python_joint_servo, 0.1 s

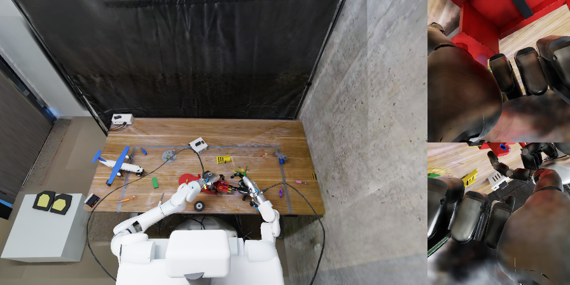R joints -85 -2 21 -119 -21 19 33, 426 -164 148, 24 86 -45, -96 28 1, 42, tips -30 -136 240, -29 -189 242, -7 -144 142, 13 -146 138, 32 -150 128. L joints 37 35 59 -117 44 25 -28, 441 -98 54, -10 -35 -93, 96 -27 0, 82, tips -44 123 234, -45 220 234, -12 152 144, 5 158 133, 24 162 123. Camera -106 -29 1373, 55 -2 -83, -2 -100 2
right.servo_j([-1.476, -0.038, 0.366, -2.080, -0.363, 0.328, 0.580])
right.gripper.move(0.042)
right.move_thumb(-0.030, -0.136, 0.240)
right.move_index(-0.029, -0.189, 0.242)
right.move_middle(-0.007, -0.144, 0.142)
right.move_ring(0.013, -0.146, 0.138)
right.move_little(0.032, -0.150, 0.128)
left.servo_j([0.643, 0.613, 1.031, -2.043, 0.763, 0.430, -0.481])
left.gripper.move(0.082)
left.move_thumb(-0.044, 0.123, 0.234)
left.move_index(-0.045, 0.220, 0.234)
left.move_middle(-0.012, 0.152, 0.144)
left.move_ring(0.005, 0.158, 0.133)
left.move_little(0.024, 0.162, 0.123)

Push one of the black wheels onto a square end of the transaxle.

right.gripper.move(0.043)
left.servo_j([0.642, 0.616, 1.031, -2.042, 0.765, 0.430, -0.483])
left.gripper.move(0.084)
left.move_thumb(-0.043, 0.124, 0.234)
left.move_index(-0.045, 0.219, 0.234)
